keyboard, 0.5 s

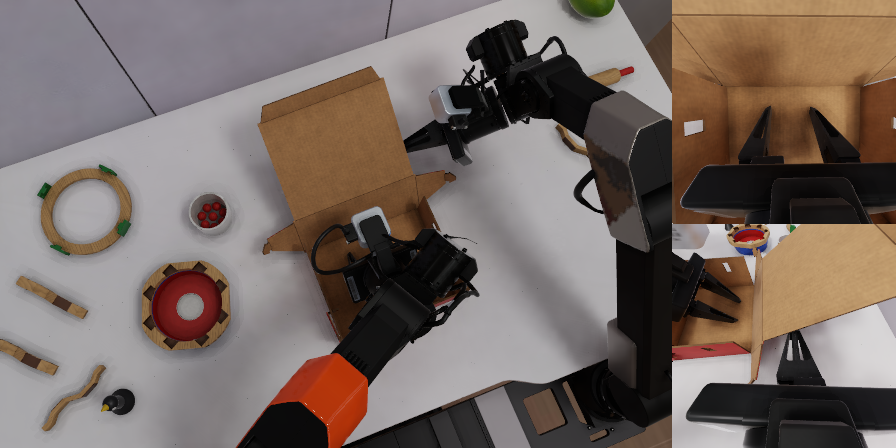R 99 768 318, -86 46 -23, -26 0 97, 0. L 50 826 176, -21 80 56, 93 -2 37, 50. Camera 843, 0 97 26, 100 0 0

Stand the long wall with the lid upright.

R> d11 r15 s26 L> r1 w1
